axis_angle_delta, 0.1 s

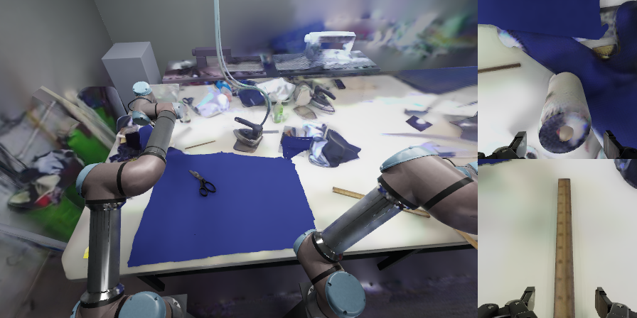R 381 -780 71, 20 43 -88, 91 -42 -1, 70. L 930 407 192, 35 3 -93, -11 99 -1, 87. Camera -103 14 969, 67 -4 -74, -8 -100 -2

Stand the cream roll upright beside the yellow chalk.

right position: 0.0 0.0 0.0; rotation: -0.95 -0.31 0.01 0.1
left position: -0.1 0.2 -1.3; rotation: -0.22 -0.96 -0.19 0.2; gripper: 8.8
